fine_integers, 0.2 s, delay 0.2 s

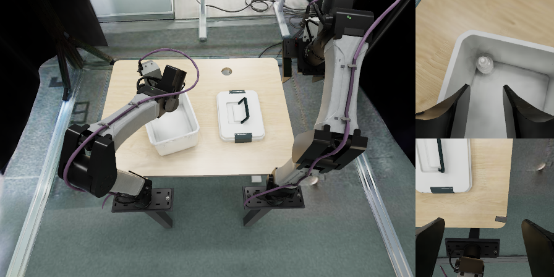R 280 -275 307, 47 1 -88, 0 -100 -1, 87. L 324 190 149, 68 47 -56, 54 -84 -6, 37. Camera -199 8 838, 47 -1 -88, -2 -100 0
28044,-27522,30679,-30374,27,-7580,8700,32440,18993,14906,-24370,-6780,-12659,3699

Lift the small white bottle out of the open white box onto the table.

28043,-27522,30679,-30374,27,-7580,8700,33439,19684,11430,-20741,-9995,-15513,3352
